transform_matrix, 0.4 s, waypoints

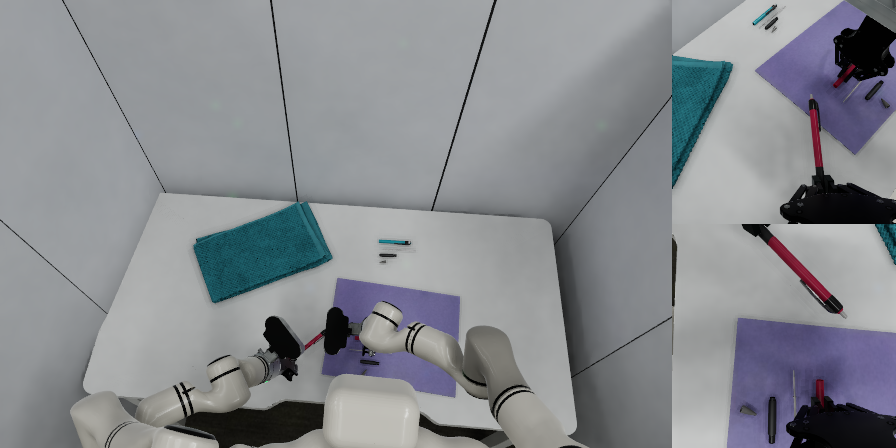R 347 -3 26, 21 6 -97, 98 -4 21, 9. L 277 175 69, 38 -23 -90, -73 -67 -13, 9. Camera -44 44 1316, 48 3 -87, 5 -100 -1
right matrix: 0.024 0.977 0.214 0.347 0.997 -0.039 0.065 -0.003 0.071 0.212 -0.975 0.026; gripper: 0.009
left matrix: 0.575 -0.727 0.375 0.277 -0.700 -0.674 -0.234 0.175 0.423 -0.128 -0.897 0.069; gripper: 0.009

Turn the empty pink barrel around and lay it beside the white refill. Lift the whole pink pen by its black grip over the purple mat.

right matrix: 0.025 0.978 0.207 0.345 0.997 -0.040 0.070 0.000 0.077 0.205 -0.976 0.019; gripper: 0.024
left matrix: 0.507 -0.774 0.380 0.280 -0.744 -0.615 -0.261 0.159 0.435 -0.150 -0.888 0.069; gripper: 0.000
